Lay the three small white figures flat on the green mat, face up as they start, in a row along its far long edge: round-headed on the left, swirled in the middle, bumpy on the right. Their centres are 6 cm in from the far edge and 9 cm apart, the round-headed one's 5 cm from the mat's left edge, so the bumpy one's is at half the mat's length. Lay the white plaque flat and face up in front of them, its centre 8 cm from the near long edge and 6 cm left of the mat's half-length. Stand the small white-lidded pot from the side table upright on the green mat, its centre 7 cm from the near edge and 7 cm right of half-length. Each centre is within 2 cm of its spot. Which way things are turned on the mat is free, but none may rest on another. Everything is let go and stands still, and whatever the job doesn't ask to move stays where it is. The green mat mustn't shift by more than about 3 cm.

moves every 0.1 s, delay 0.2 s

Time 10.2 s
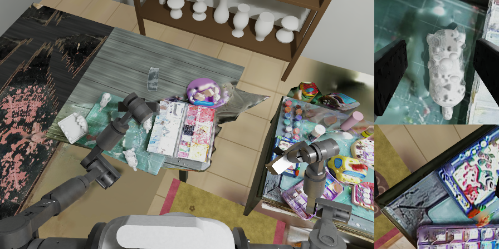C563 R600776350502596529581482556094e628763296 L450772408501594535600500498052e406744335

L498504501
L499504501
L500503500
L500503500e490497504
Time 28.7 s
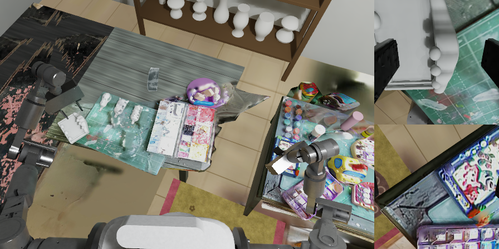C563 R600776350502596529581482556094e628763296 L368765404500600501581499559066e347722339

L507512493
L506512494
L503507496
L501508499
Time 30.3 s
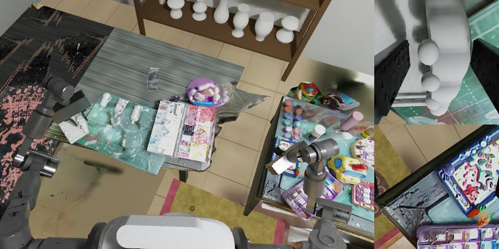C563 R600776350502596529581482556094e628763296 L372780400501600501581499558041e347732334

L500494500500500500467
L500487500500500500467
L506484498500492500490
L511482497500484500490
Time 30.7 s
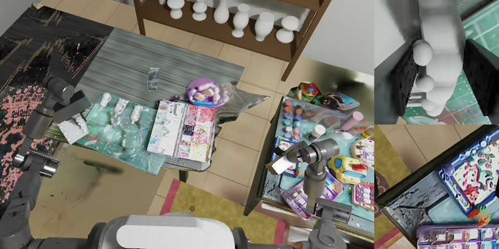C563 R600776350502596529581482556094e628763296 L372779400500600501582500558033e347732334

L509489498500490500490
L503497500
hold
hold
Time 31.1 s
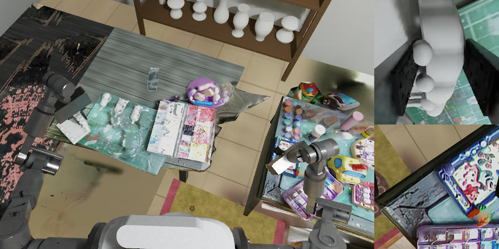C563 R600776350502596529581482556094e628763296 L375774399500600500573500569033e350731336

hold
L505500500500499500490e505502501
L518502498500495501490e518509503
L535504495500490501490e534517505
L548504492500486501490e547522505
L554503488500483500490e554523503
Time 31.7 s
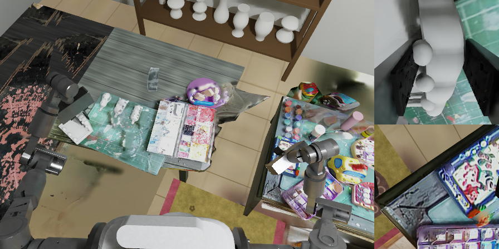C563 R600776350502596529581482556094e628763296 L380774398499600500569500573033e355734337

L554502485500482499490e556523499
L550500484500482499490e553519497
L540498486500485499490e544514496
L524498491500491499490e527508497
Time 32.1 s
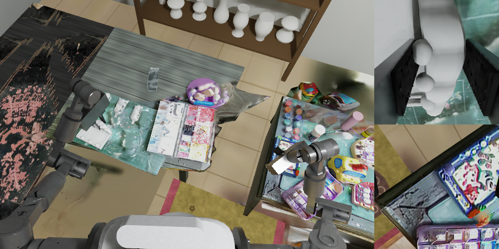C563 R600776350502596529581482556094e628763296 L400775392499600500547500588033e376742337

L509500496500497499490e510504498
L502500499
hold
hold
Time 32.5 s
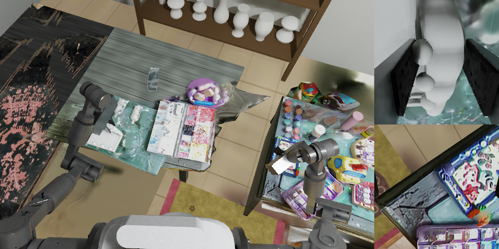C563 R600776350502596529581482556094e628763296 L410775389501600500538500593033e387746336

hold
L500506500
L500512500
L500511500
L500507500
L500506500
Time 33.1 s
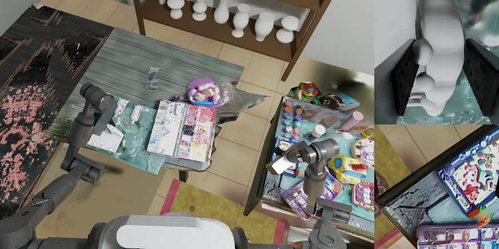C563 R600776350502596529581482556094e628763296 L410777389501600500537500593033e387747335

L500504499500500500531
L500502500500500500531
L500501500500500500525
Le495499501
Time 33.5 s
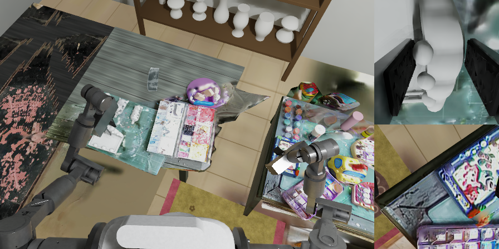C563 R600776350502596529581482556094e628763296 L410779389501600500537500593050e386748334

L500494500e495495503
L499487500
L500482500
L500480500
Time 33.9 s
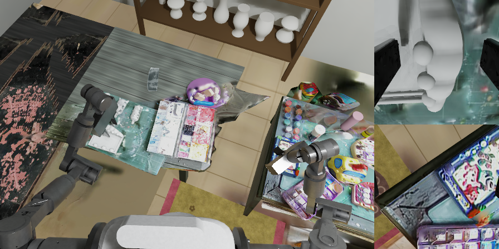C563 R600776350502596529581482556094e628763296 L410778389501600500537500593064e385747335

L494467508
L487455516
L481452524
L477454529e479450523
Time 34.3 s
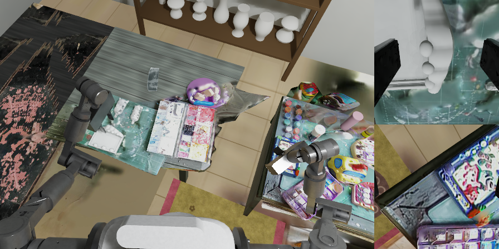C563 R600776350502596529581482556094e628763296 L407766391500600500537500593064e384739340

L475455531e477447520
L473455531
L485474518
L496491505
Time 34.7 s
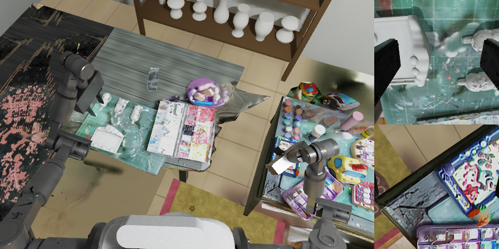C563 R600776350502596529581482556094e628763296 L399748403501600500537500593064e379720348

hold
hold
hold
R501502502500500501500e501502497
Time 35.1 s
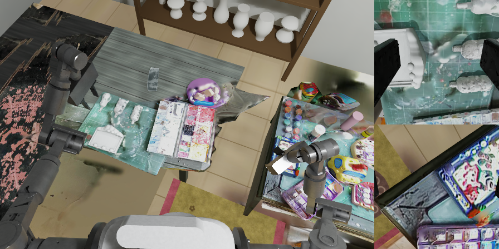C563 R600776350502596529581482556094e628763296 L395743406500600501536499593064e376713350

R505507507501502505500e502506488
R513513512502505510500e505512475
R525519516503508514500e507515464
R539524517504510515500e509516456
R555529515505513513500e511514451
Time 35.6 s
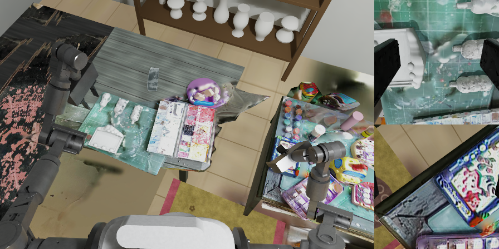C563 R604779355493595532584488552094e629766289 L395743406501600501536499593064e377713350

R570531510506516511500e512511448
R581531502507518508500e512508447
R586529494507518505500e511504450
R581525488506516502500e510501458
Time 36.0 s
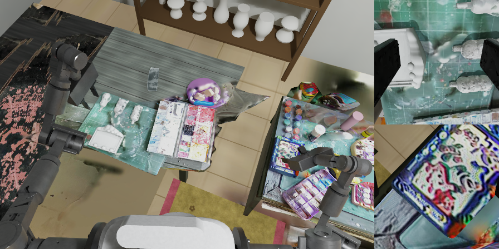C563 R630791360485589543594500534094e633771270 L395743406501600501536499593064e377713350

R566519485504512500500e508499468
R540512489502507499500e505499481
R515505495501503500500e502499493
R503501499
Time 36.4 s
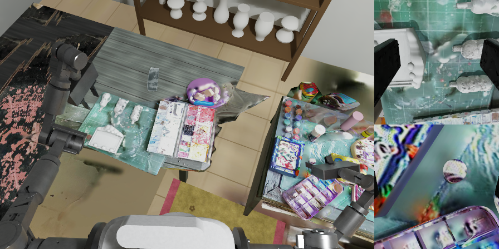C563 R660800355492585552599500514094e636772254 L395743406501600501536499593064e377713350

hold
hold
hold
R500502505500500500460
R500505510500500500460
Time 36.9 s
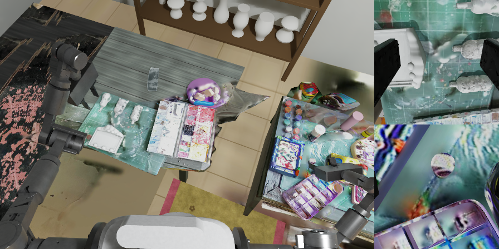C563 R662800354493584553599500513094e637772252 L395743406501600501536499593064e377713350

R500506513500500500474
R500506513500500500495
R500506513
R500506513
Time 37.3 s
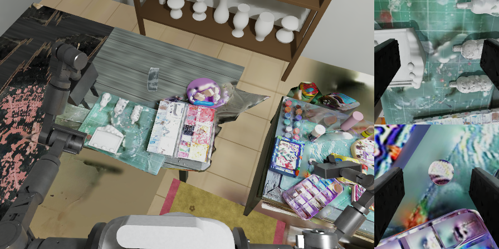C563 R662802358493584553599500513050e636772255 L395743406501600501536499593064e377713350

R500509510
R500512506
R500513504
R499513505
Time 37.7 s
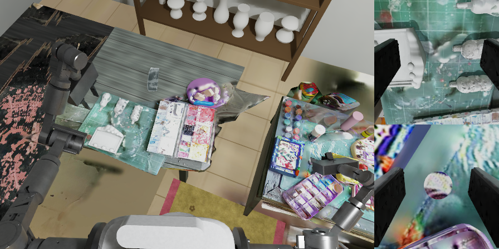C563 R663805362493584553599500513049e635772258 L395743406501600501536499593064e377713350

R499511504
R500512502
R500514500
R500513500
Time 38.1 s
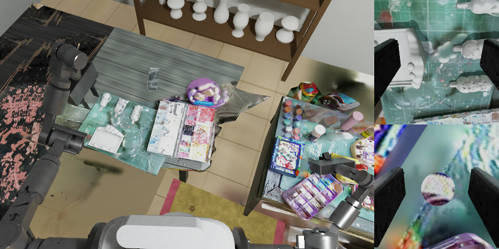C563 R663811364493584553599500513049e633773259 L395743406501600501536499593064e377713350

R500512500
R500512500
R499510500
R499508500
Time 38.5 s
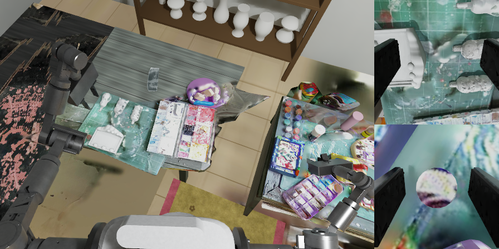C563 R663816364493584553599500513049e632774258 L395743406501600501536499593064e377713350

R500505500500500500460
R500503499500500500460
R500501500500500500469
R500500500499500500470
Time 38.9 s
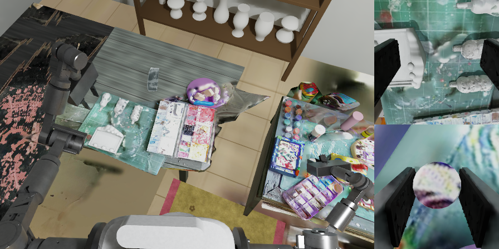C563 R663818364493584553599500513031e631775257 L395743406501600501536499593064e377713350

R500494500499500500470
R500488500
R500471496
R501454494
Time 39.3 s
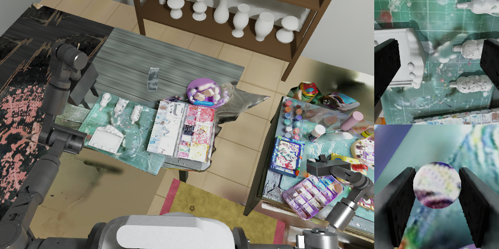C563 R662818364493585552599500513031e632774258 L395743406501600501536499593064e377713350

R496446498501491499490
R489445501501483499490
R482446503500481500490
R476447505500481500490
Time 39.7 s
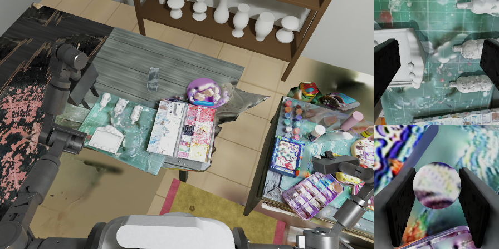C563 R660799363489585552598500522031e638770262 L395743406501600501536499593064e377713350

R470450506500481500490
R466452506500480500490
R462454507501480500490
R461456508501481500490
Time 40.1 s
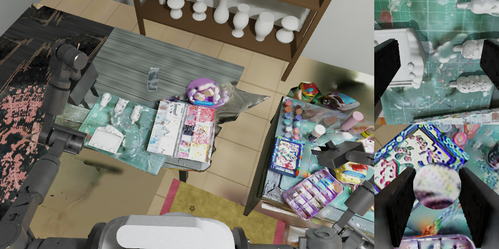C563 R649778365474585546587500549031e646761275 L395743406501600501536499593064e377713350

R460457508500481500490
R461457507500480500490
R460457507501480500490
R460456508501481500490
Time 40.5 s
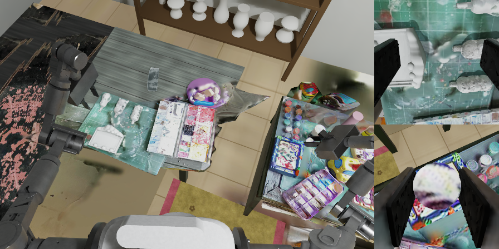C563 R633760368462585537570500572031e647751292 L395743406501600501536499593064e377713350

R460457507500483500490
R460457507500485500490
R476474505501492500490e494481521
R493492502e503493503
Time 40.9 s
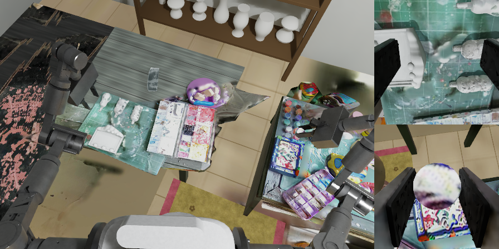C563 R616743371454585526549500587031e642740310 L395743406501600501536499593064e377713350

hold
hold
hold
R492502504499499501490e496500503
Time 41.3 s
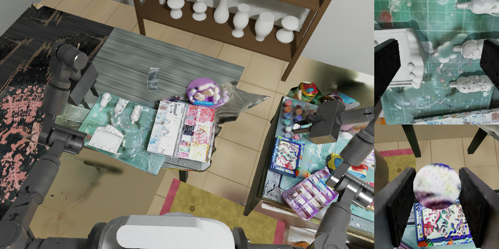C563 R612738372452585524544499590031e640736315 L395743406501600501536499593064e377713350

R470508515498498502490e484503510
R440515527497497503490e468506518
R409522535496496503490e451508524
R380527535495494503490e437508527
R358531528495493503490e425506526
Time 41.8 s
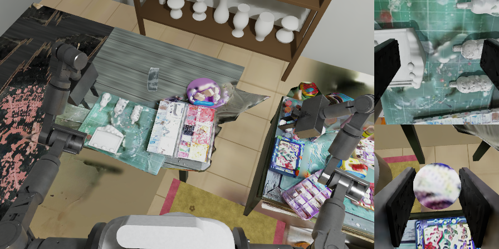C563 R595743381449584520542504591031e631738320 L395743406501600501536499593064e377713350

R341533516496492502490e416504522
R331534500497492500490e410500516
R399519494499495500490e446499508
R402518484500495499490e446497503
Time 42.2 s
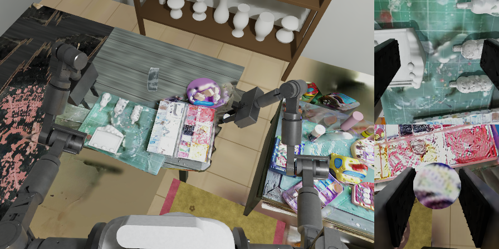C563 R535757393445583509534512593031e602740330 L395743406501600501536499593064e377713350

R367528472501495498490e426493500
R348530454504493497490e414491493
R368526450506494497490e422489488
R389521449507494498490e433489485
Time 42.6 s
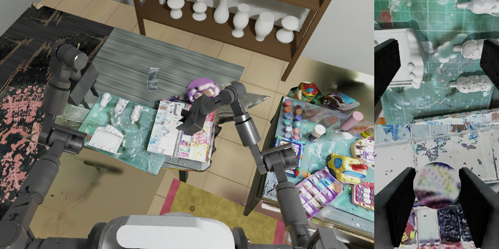C563 R484767386446584506528511595031e574738332 L395743406501600501536499593064e377713350

R413517454506495499490e447490484
R439512464505496500490e462492486
R465506478503498500490e478495491
R487502491e491497497
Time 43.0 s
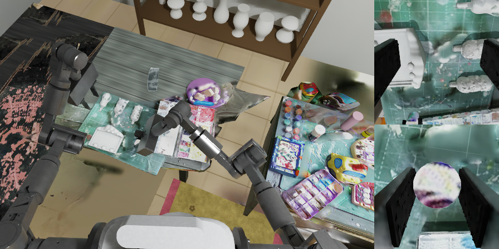C563 R440776368447585509521502598031e548734328 L395743406501600501536499593064e377713350

R497500498
R500500501
hold
hold
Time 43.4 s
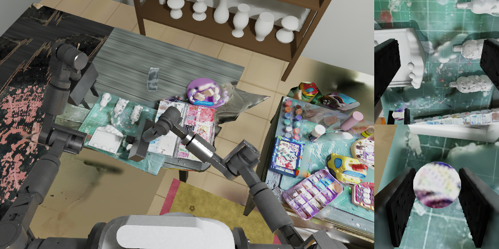C563 R434777365448585510520501598031e543733326 L395743406501600501536499593064e377713350

hold
R500506501
R500511502
R500511501
R500509500e495510490
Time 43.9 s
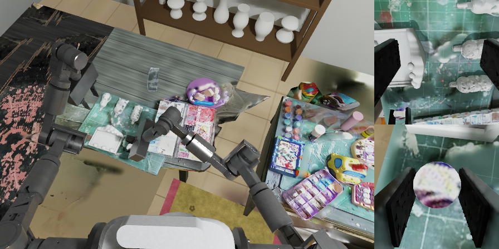C563 R434778366448585510520500598031e543734326 L395743406501600501536499593064e377713350

R500505500500500500526e494509490
R500502499500500500526
R500501499500500500520
hold
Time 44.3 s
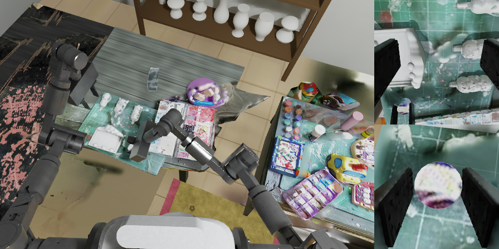C563 R434781366448585511520500598046e542737324 L395743406501600501536499593064e377713350

R504493499
R508486498
R517472497
R525460497e510498506
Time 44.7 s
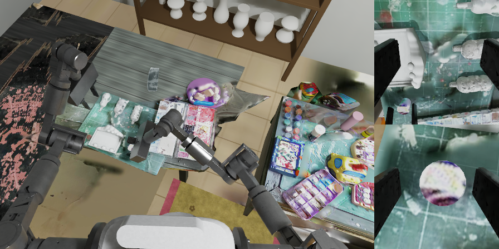C563 R435780365448585511520500598056e543737324 L395743406501600501536499593064e377713350

R529454498e509497506
R530453496
R530453496
R530452497
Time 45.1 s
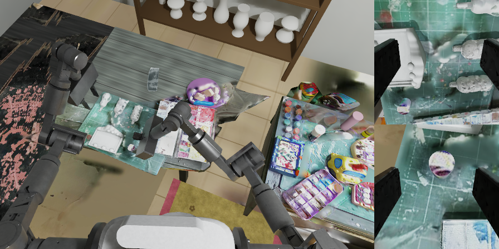C563 R445763363448585510520500598056e547735327 L395743406501600501536499593064e377713350

R518472499
R504492500
hold
hold
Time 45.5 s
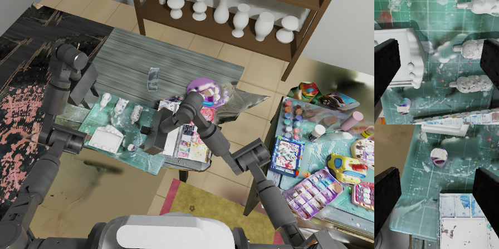C563 R454748362447584510519500598056e550731330 L395743406501600501536499593064e377713350

hold
hold
hold
hold
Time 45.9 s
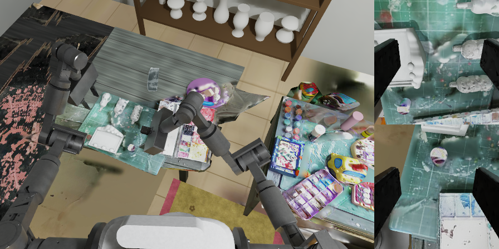C563 R454748362447584510520500598056e550731330 L395743406501600501536499593064e377713350

hold
hold
hold
hold
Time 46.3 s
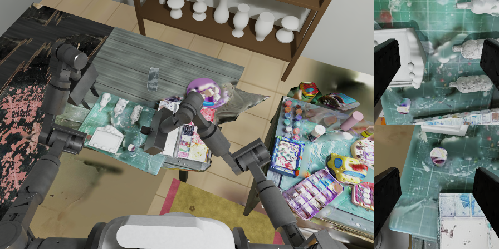C563 R454748362447584510520500598056e550731330 L395743406501600501536499593064e377713350

hold
hold
hold
hold
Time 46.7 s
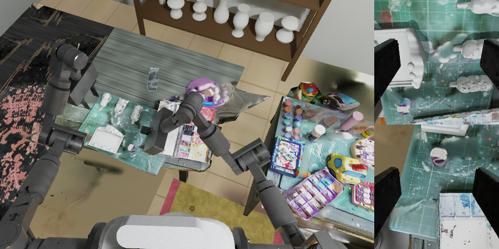C563 R454748362447584510520500598056e550731330 L395743406501600501536499593064e377713350

done
